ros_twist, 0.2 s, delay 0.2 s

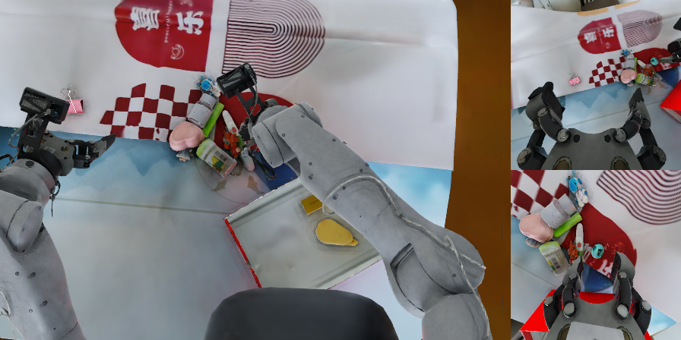R 526 54 73, 34 23 -91, 57 -82 0, 54. L 452 362 225, 77 -19 -61, -25 -97 -2, 121. Camera 189 32 1287, 19 2 -98, 8 -100 0

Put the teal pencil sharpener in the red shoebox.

right_twist: {linear: {x: -0.001, y: 0.000, z: -0.002}, angular: {x: 0.00, y: 0.00, z: 0.00}}
right_gripper: {position: 0.052}
left_twist: {linear: {x: 0.000, y: 0.000, z: 0.000}, angular: {x: 0.00, y: 0.00, z: 0.00}}
left_gripper: {position: 0.121}
